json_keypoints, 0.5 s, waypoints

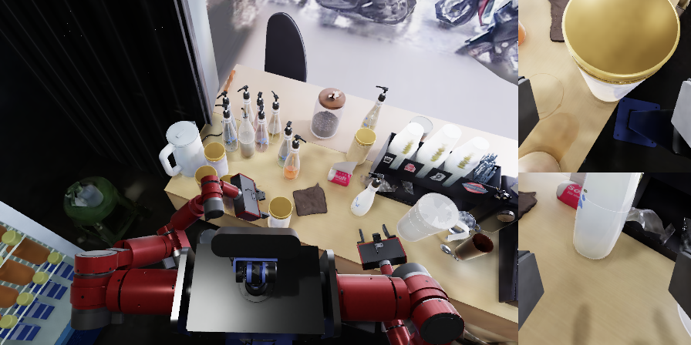R 291 -434 97, 93 1 -37, 13 -95 29, 78. L 349 -7 191, 11 -58 -81, -98 -20 0, 78. Camera -128 -8 1232, 51 1 -86, 3 -100 0
{"right": {"points": [179.0, -435.9, 140.6, 284.3, -387.9, 82.3, 296.9, -480.7, 110.8]}, "left": {"points": [335.2, 62.5, 287.4, 300.8, -16.8, 190.8, 396.9, 2.3, 190.6]}}

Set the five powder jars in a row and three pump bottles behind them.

{"left": {"points": [332.1, 72.4, 304.5, 305.8, -11.3, 209.1, 399.8, 16.6, 209.1]}}
